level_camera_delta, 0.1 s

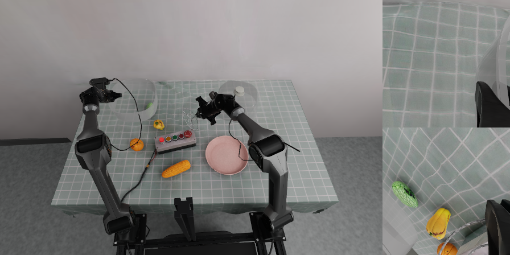R 17 775 568, -48 82 31, 49 55 -68, 4. L -413 753 672, 0 75 66, 100 -5 6, 6. Camera 884, -2 84 54, 100 2 0

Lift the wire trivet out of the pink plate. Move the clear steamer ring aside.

R471481523494504526496 L463486482502499499494
